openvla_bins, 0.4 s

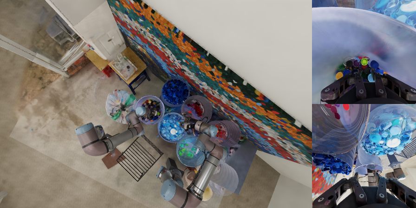R 196 117 1208, -71 -26 66, -39 92 -6, 59. L -19 98 1447, 36 14 92, -15 99 -9, 37. Camera 1569, 0 -9 -100

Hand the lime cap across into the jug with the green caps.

120 125 128 131 126 123 170 132 129 141 128 128 128 106
